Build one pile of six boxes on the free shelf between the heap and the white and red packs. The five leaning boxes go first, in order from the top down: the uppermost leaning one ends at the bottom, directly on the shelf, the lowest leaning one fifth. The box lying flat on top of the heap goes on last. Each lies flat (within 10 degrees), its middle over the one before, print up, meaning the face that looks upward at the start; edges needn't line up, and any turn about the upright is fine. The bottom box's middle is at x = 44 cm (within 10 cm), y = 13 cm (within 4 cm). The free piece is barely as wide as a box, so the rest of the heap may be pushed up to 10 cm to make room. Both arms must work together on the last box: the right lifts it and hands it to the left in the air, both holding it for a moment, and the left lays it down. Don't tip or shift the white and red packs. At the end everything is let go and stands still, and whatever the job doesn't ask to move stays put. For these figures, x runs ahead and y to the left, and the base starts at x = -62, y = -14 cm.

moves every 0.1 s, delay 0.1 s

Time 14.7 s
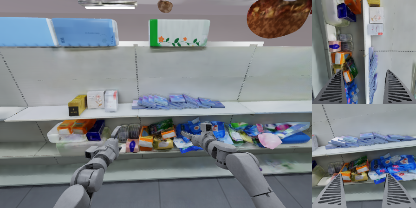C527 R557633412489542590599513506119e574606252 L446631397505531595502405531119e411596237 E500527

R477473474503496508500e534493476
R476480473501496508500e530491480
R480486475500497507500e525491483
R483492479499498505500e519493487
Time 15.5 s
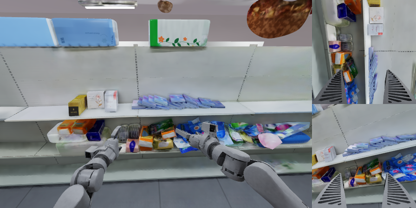C527 R545620397477536590595529513119e590602241 L446631397505531595502405531119e411596238 E500527

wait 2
B505500500
B510500501
B515500501
B519500500
B521500500
B522500500
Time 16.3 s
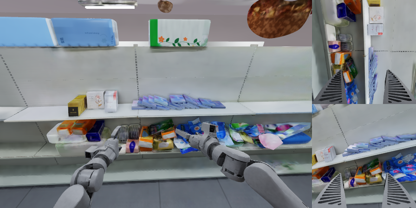C527 R544620398477536590595529513119e590602242 L446631398505531595502405531119e411596238 E500527

B522500500
B523500500
B523500500
B523500500
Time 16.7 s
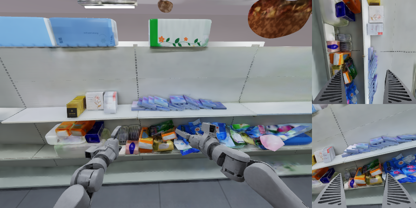C528 R545622398476536590595529514119e593604242 L447633397504531595502405531119e413598237 E500527

B523500500
B523500500
B522500500
B522500500
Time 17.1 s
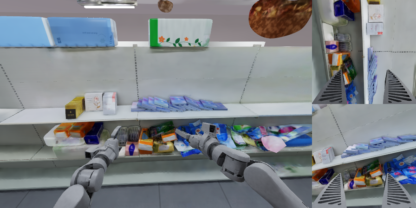C527 R543616399477536590595529513119e588598243 L444627399505531595502405531119e409592240 E500527

B522500500
B522500500
B523500500
B523500500
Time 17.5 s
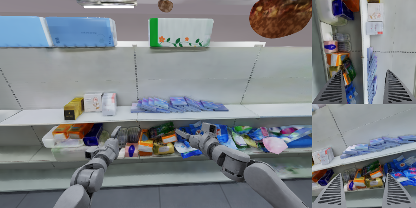C527 R543620403477536590595529512119e588602247 L444631404506531595502405531119e409596244 E500527

B523500500
B523500500
B523500500
B523500500
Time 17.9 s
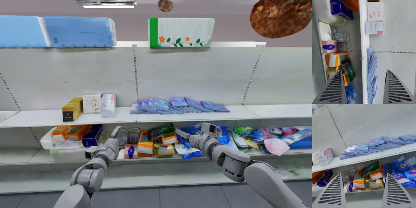C528 R546622398476536590595529513119e592604242 L447633397505531595502405531119e413598237 E500527

B523500500
B522500500
B522500500
B522500500
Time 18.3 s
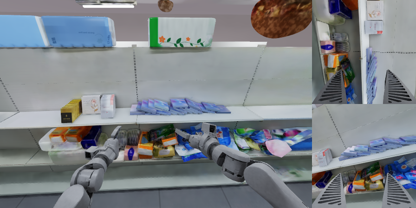C527 R544621397477536590595529512119e589603241 L445631398506531595502405531119e410597238 E500527

B522500500
B523500500
B523500500
B523500500
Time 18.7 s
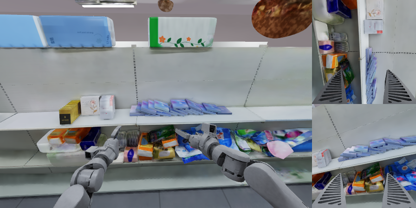C528 R546625397476536590595529514119e593607241 L447636396504531595502405531119e414601236 E500527

B523500500
B523500500
B523500500
B522500500
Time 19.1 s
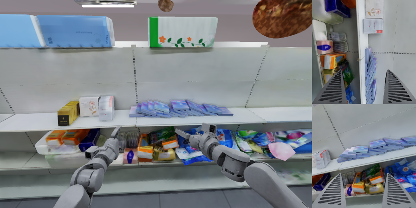C527 R545620398477536590595529513119e591602241 L446631398505531595502405531119e411596238 E500527

B522499500
B522499500
B522499500
B523499500
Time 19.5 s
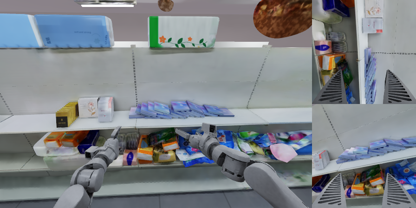C527 R547623397477536590595529513119e593605241 L448633397505531595502405531119e413599238 E500527

B523499500
B523499500
B523499500
B523499500
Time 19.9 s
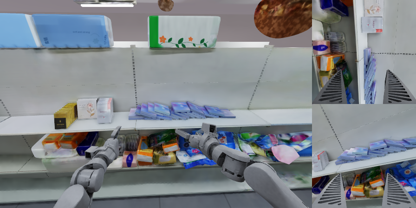C528 R543622396477536590595529513119e589604240 L445632396505531595502405531119e410598236 E500527

B523499500
B522499500
B522499500
B522499500
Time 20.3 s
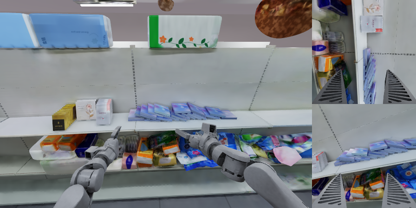C528 R546623391477536590595529513119e592605235 L448633391505531595502405531119e413599231 E500527

B522499500
B523499500
B523499500
B523499500
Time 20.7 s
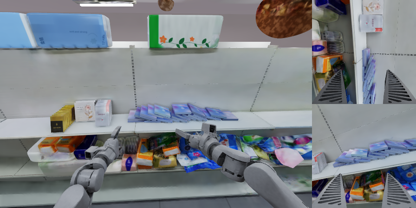C527 R545623398477536590595529513119e590605242 L446633398505531595502405531119e411599238 E500527

B523499500
B523499500
B523499500
B522499500
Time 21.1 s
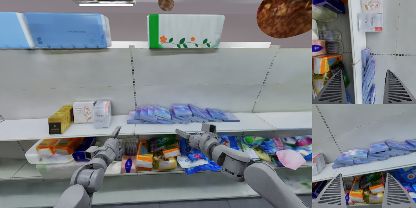C528 R543625398475536590595529515119e593608243 L445636396503531595501405531119e413602235 E500527

B522499500
B522499500
B522499500
B523499500
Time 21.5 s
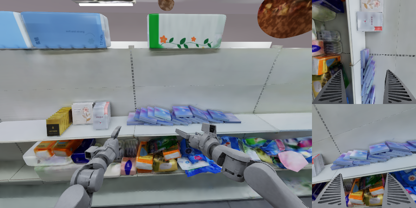C527 R544622398477536590595529513119e589604242 L445633399505531595502405531119e410598239 E500527

B523499500
B523499500
B523499500
B523499500
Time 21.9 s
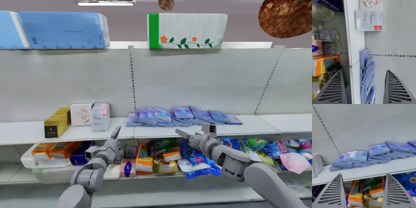C527 R542621397477536590595529513119e588603241 L444631397505531595502405531119e409597238 E500527

B523499500
B522499501
B522499500
B522499500
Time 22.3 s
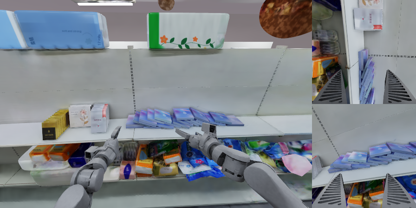C528 R543621397477536590595529513119e589603240 L444632397505531595502405531119e410598237 E500527

B522499500
B523499500
B523499500
B523499500
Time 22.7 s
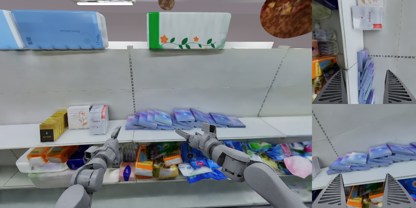C528 R545623397477536590595529512119e590605241 L446634398506531595502405531119e411599238 E500527

B523499500
B523499500
B523499500
B523499500
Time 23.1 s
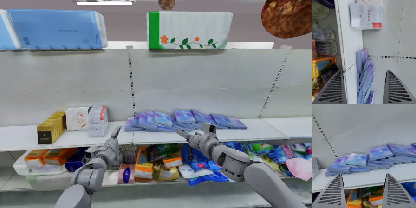C527 R544621398477536590595529513119e590603242 L445632398505531595502405531119e411597238 E500527

B522499500
B522499500
B522499500
B522499500
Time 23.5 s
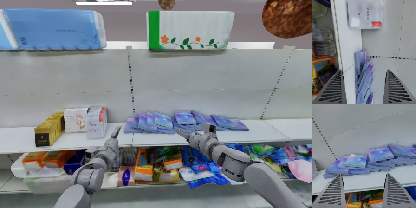C527 R546619400476536590595529514119e594601245 L447630399504531595502405531119e415595239 E500527

B523499500
B523499500
B523499500
B523499500
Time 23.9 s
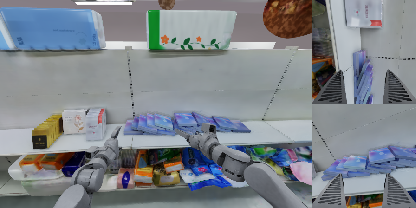C527 R543622397477536590595529513119e590604241 L445633397505531595502405531119e411598237 E500527

B523499500
B523499500
B522499500
B522499500
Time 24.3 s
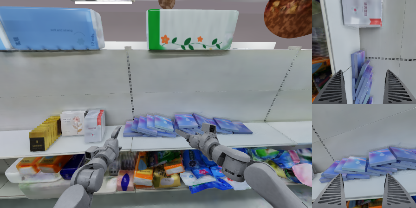C528 R543627397477536590595529513119e589609241 L444637397505531595502405531119e410603237 E500527

B522499500
B522499500
B523499500
B523499500
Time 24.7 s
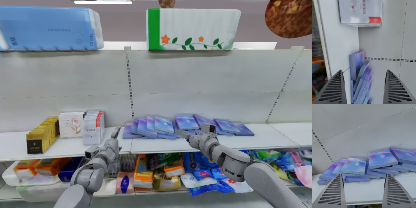C527 R540625396478536590595529512119e584607240 L441635397506531595502405531119e405601237 E500527

B523499500
B523499500
B523499500
B523499500
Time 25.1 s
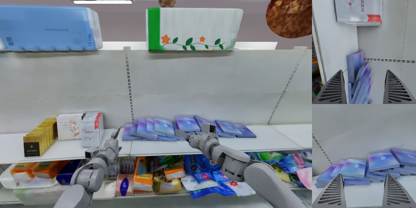C527 R547619396476536590595529513119e594601240 L449630396505531595502405531119e415595236 E500527

B522499500
B522499500
B522499500
B522499500
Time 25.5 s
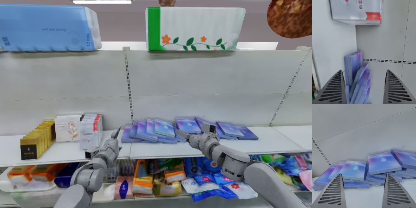C527 R547621397476536590595529514119e594603242 L448632397504531595502405531119e415597237 E500527

B523499500
B518499500
B513499500
B508499500
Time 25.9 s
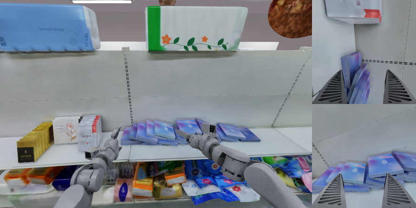C527 R545620396477536590595529512119e590602240 L446631397505531595502405531119e411596237 E500527

hold
hold
hold
hold
R496502511500498500460 L490509508498499500460
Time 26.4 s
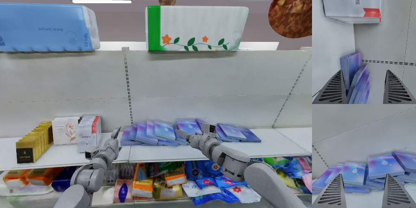C527 R544621396477536590595529512119e589603241 L445632397505531595502405531119e410597238 E500527

R493504521500497500460 L481518516496498501460
R492504527500497500460 L474524523494497501460
R492503528500498500460 L473525526493497500460
R491503528500498500460 L477525529495498500460
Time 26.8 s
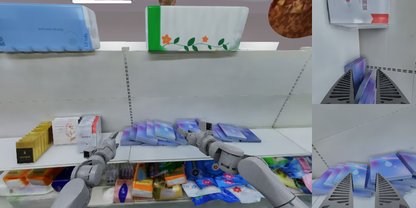C527 R540624404474537589594529516042e588604249 L435642403501538592501408538044e409597244 E500527

R491502528501497501460 L483525531496499501460
R492502528501497501474 L494525531498500500472
R493502529501498500493 L503524532500501499490
R492501529501498500500 L507524530
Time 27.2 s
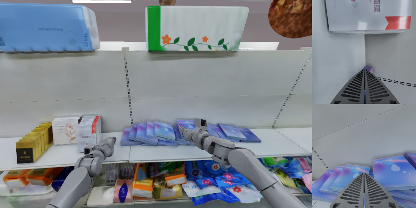C527 R537626413470537588594530519000e585604257 L430651413500542591501409542000e410597254 E500527

R492500529501498501500 L508523529
R491501529501498501500 L513513519
R490502530501497501500 L518503509
R486507529 L520499503
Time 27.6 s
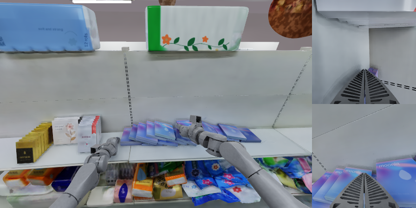C527 R532629424466536587592531523000e581603268 L434659421501541591501409541000e415598264 E500527

R483511528501498500500 L517500501
R476519521 L518499501
R474524515 L522499500
R479523507 L524499500
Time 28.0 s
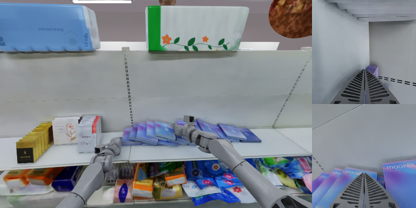C527 R525636432465536586592530525000e576602275 L437659421499541591500409541000e417599264 E500527

R486519504 L524499500
R493515501 L514490495
R494513499 L502481489
R495511491 L500472474503502502514
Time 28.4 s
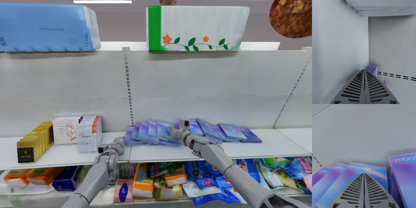C527 R521642433465535587592531525000e571602275 L442656420500541591500409541000e418600263 E500527

R496509485 L502470461506502503508
R497510477 L508471449509503504513
R500510474 L512471444511504505507
R501511472 L524478441509503504516
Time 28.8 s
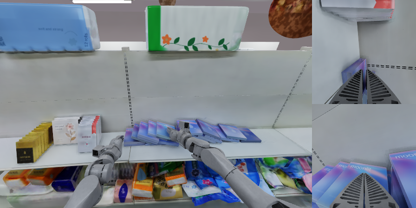C527 R520641428465533588592530525000e572604271 L445642405502531595506405531010e414600247 E500527

R501511472 L532484441506502503513
R503500482 L546495446503502502518
R506489491 L551502451501501501513
R514478497 L558505462501500501515
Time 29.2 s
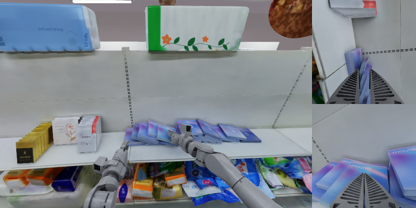C527 R521640421465534587592531525000e576605265 L460636384504523597512403523031e417600231 E500527

R521472500 L561505471502500502510
R537476498 L564507491504501505507
R550480497 L565508506505501508500
R555483496 L566505518507501509500
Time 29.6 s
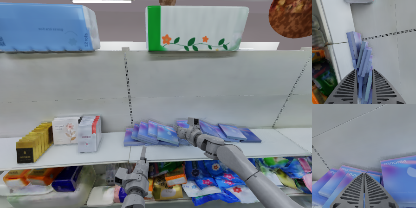C527 R532629421465534587592531525000e583603265 L486639375505520598518403519043e432605229 E500527

R554484495 L567503522508502509500
R546487495 L563504527507502508500
R537491496 L559504531506502507500
R519497497 L541502535504501504500
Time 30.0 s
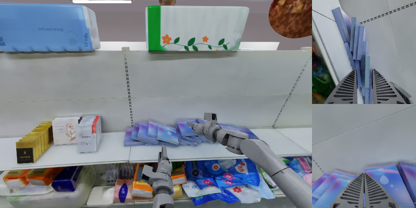C527 R552621421465534587592531525000e594599263 L511643383505512599531405510043e452608244 E500527

R507502498 L526501537
R501503498 L510499524
R501503499 L504497510
R501502499 L500498502
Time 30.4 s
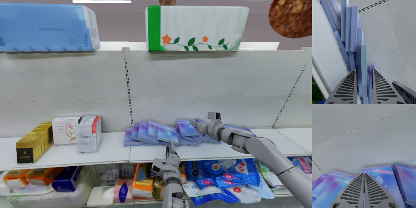C527 R555621420465535587592530525000e596598263 L520644393506510599533406507043e462606256 E500527

R501502499
hold
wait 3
L496501512
L491503522499500499500
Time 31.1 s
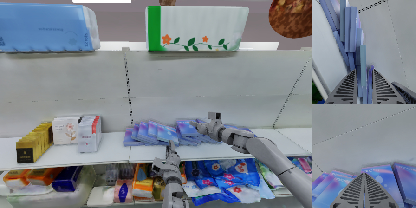C527 R556621420465535587592531525000e596598263 L519643394506510599533406507043e462606257 E500527

L497503528
L503503528
L505501518500502500479e501494523
L505500507500501500479e497497514
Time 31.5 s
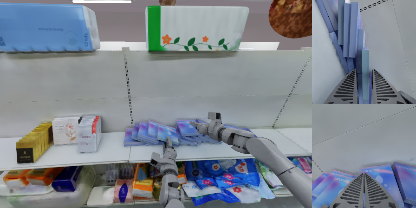C527 R556621420465535587592531525000e596598263 L517645404506511599532406508038e463604264 E500527

L500500502500500501467
L500500501500500501480
L500487494501501499484
L499475487501500499484
